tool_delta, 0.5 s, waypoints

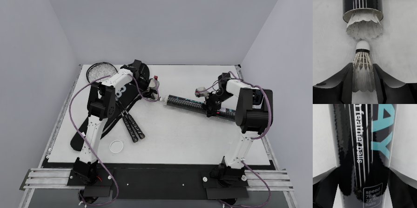R 295 825 526, -42 90 12, 27 0 96, 68. L -17 801 623, 80 59 -13, -31 21 -93, 33. Camera 854, -1 82 57, 100 1 0

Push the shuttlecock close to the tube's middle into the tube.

R502500502501502499472 L499501501500500500503
